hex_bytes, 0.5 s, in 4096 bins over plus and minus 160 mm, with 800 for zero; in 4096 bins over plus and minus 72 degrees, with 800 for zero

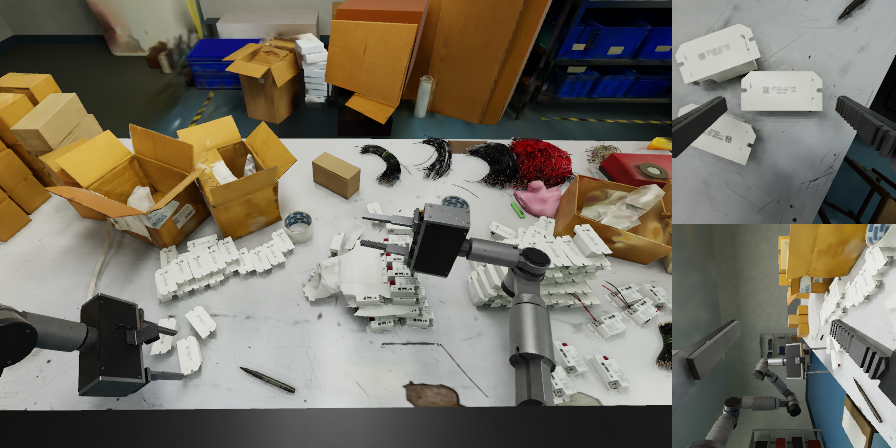R 61 482 414, -97 1 24, 1 100 1, 76. L -332 661 238, 38 90 20, 45 1 -89, 92. Base. Head 0 48. Camera 716, 0 75 67, 100 0 0

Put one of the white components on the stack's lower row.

8008008008008008002DB8267FF877800800800000800800800800800
